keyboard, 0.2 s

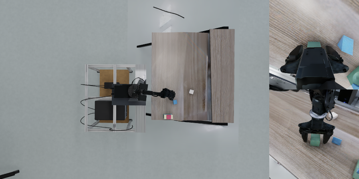R 180 1952 -39, 0 100 0, 54 0 -84, 50. Camera 1978, -3 100 0, 100 3 0

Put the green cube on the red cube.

> f5 x3
